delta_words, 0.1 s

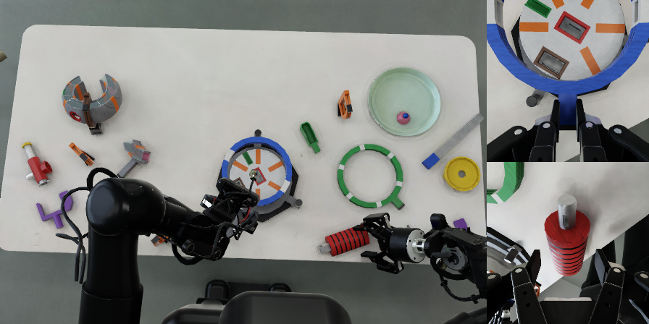R 282 1302 87, -57 81 12, 30 34 -89, 66. L -18 1234 157, 17 94 30, 87 0 -50, 18. Camera 1358, 0 98 21, 100 0 0

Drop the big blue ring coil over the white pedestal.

R right 0 open 1 L down 9 near 4 tipaway 0 close 18
